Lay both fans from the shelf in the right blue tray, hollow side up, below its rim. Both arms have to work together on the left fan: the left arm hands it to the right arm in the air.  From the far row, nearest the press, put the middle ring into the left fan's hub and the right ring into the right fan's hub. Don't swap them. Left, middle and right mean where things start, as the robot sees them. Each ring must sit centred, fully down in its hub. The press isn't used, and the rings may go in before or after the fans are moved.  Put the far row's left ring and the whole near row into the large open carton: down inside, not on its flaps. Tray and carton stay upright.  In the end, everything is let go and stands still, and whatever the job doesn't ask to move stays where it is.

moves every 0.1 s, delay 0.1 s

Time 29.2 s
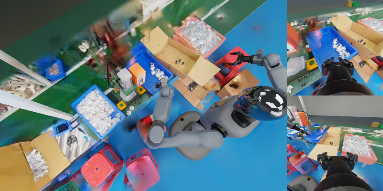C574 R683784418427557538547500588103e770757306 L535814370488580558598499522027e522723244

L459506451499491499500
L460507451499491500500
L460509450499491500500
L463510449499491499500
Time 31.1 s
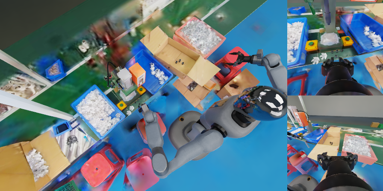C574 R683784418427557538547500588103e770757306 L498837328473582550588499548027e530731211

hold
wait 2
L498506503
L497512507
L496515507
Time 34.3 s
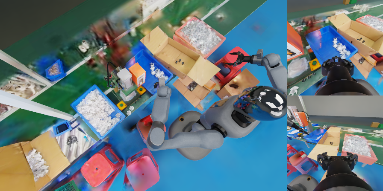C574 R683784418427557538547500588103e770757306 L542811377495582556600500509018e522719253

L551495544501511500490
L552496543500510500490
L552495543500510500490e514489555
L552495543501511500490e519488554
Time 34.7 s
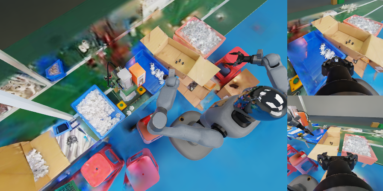C574 R683784418427557538547500588103e770757306 L566810395505582556600499493018e526717275

L549494544501510500490
L548495544500510500490
L547503546500510500490
L543513547501510500490e531506551
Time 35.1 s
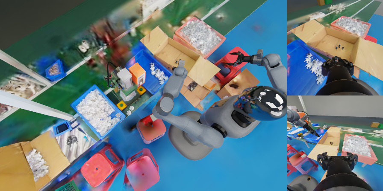C574 R683784418427557538547500588103e770757306 L588809413514582555597499476018e535717296

L530533542501505500490e530519546
L515547539
L508556531
L505553529
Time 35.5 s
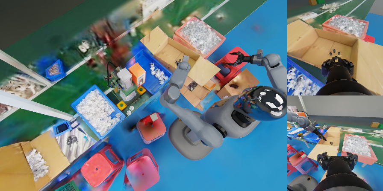C574 R683784418427557538547500588103e770757306 L599827429517582555596499471018e547726313

L500540523
L499530516e513530511
L499521513e509525506
L502519509
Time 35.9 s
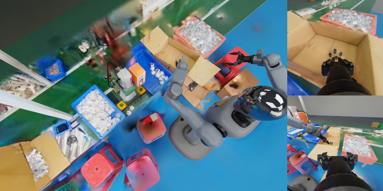C574 R683784418427557538547500588103e770757306 L599841436516582555596500472018e553737320

L502508506500500500514
L500501502500500500510
L500498502500500499507
hold
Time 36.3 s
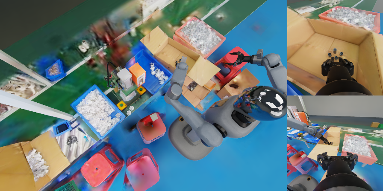C574 R683784418427557538547500588103e770757306 L600843437517582555596500471027e555742320

hold
hold
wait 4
L499490495
L498480490
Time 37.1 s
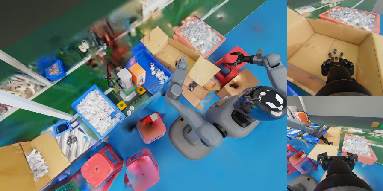C574 R683784418427557538547500588103e770757306 L600843437517582555596499472027e554741320

L495462484
L494451478
L493443473
L493441469
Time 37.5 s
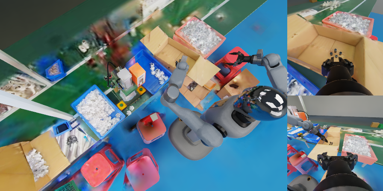C574 R683784418427557538547500588103e770757306 L596825428516582555596499473027e544730310

L481452462501497500500
L470465456501494501500
L461486451500492500500e475476453
L459498453500491500500e479481453
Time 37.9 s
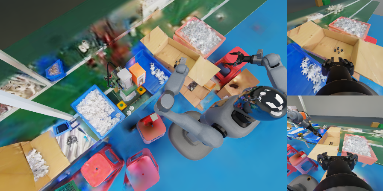C574 R683784418427557538547500588103e770757306 L583809411512581557598499481027e533720293

L453506451499490501500
L454506452499490500500
L454505453500490499500
L453505454500490500500
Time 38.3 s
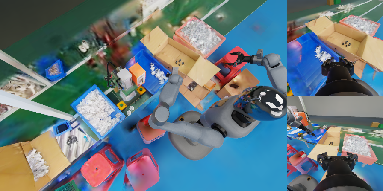C574 R683784418427557538547500588103e770757306 L562812392503582558600499496027e525716272

L452505454500490500500e492498448
L453505454500490500500
L452505454500489500500
L453505455500489500500
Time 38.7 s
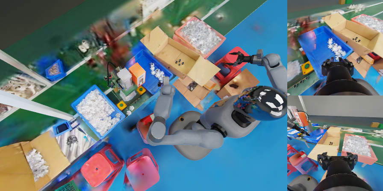C574 R683784418427557538547500588103e770757306 L541814372494582557599499512027e523717249

L452505455500489500500
L452505454500489500500
L451506455500489500500
L450507457500490500500
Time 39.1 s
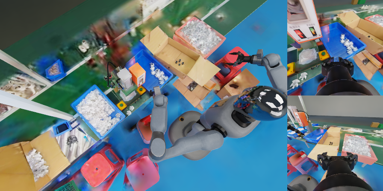C574 R683784418427557538547500588103e770757306 L521817353484582555596500528027e525721228

L447508458500489500500
L445509458500488500500
L448515463500488500500
L450521467500488500500
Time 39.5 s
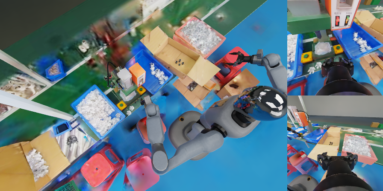C574 R683784418427557538547500588103e770757306 L499821337476582552591500542027e529725215

L465532479500493500500
L476540488499497500500
L489534496
L492524499
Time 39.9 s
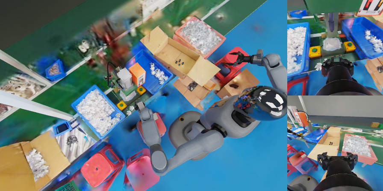C574 R683784418427557538547500588103e770757306 L489834332472582550588500548027e528727216

L497512501
L498505498
Le501504498
hold
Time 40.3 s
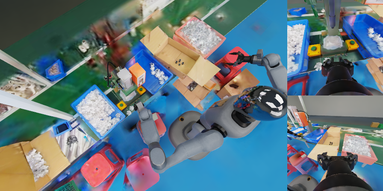C574 R683784418427557538547500588103e770757306 L488837332473582550588500548027e527728218

hold
hold
hold
hold
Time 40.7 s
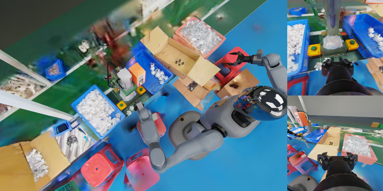C574 R683784418427557538547500588103e770757306 L488837332473582550588500548027e527728219

hold
L498506503
L497513506
L497516508
L496517508
